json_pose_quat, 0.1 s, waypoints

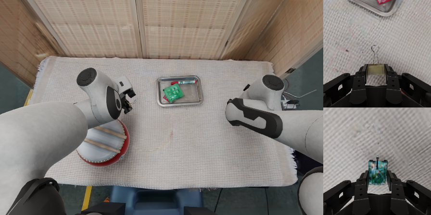R 541 -379 72, 2 -1 -100, -59 -81 0, 32. L 542 155 115, 14 -21 -97, -83 -55 0, 30. Camera 219 -14 889, 38 1 -92, 5 -100 2
{"right": {"position": [0.541, -0.379, 0.072], "rotation": [0.003, 0.951, -0.310, 0.013], "gripper": 0.032}, "left": {"position": [0.542, 0.155, 0.115], "rotation": [0.059, 0.874, -0.470, 0.111], "gripper": 0.030}}

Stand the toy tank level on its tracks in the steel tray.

{"right": {"position": [0.555, -0.346, 0.091], "rotation": [0.000, 0.942, -0.335, 0.002], "gripper": 0.000}, "left": {"position": [0.543, 0.156, 0.115], "rotation": [0.059, 0.875, -0.467, 0.111], "gripper": 0.000}}
